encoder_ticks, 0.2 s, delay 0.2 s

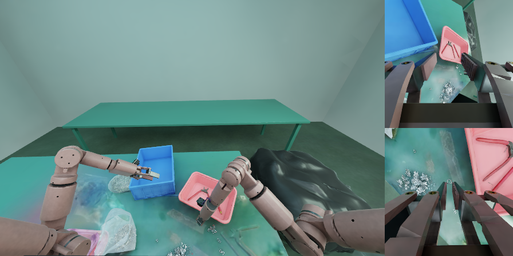R joints -63 107 66 -93 13 105 0, 326 -23 133, 5 26 -96, 75 -65 -14, 11. L joints -107 -99 88 -127 -39 106 -28, 463 199 256, 23 -69 -68, -26 -72 64, 48. Torso joints 138. Base. Camera 51 0 786, 85 2 -53, 1 -100 -2
1328,3260,2795,988,2201,3240,2049,11,835,918,3052,607,1605,3259,1734,48,138,0,0,2048

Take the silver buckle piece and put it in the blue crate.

1389,3228,2814,979,2290,3214,1905,5,795,862,3046,820,1464,3236,1761,31,138,0,0,2048
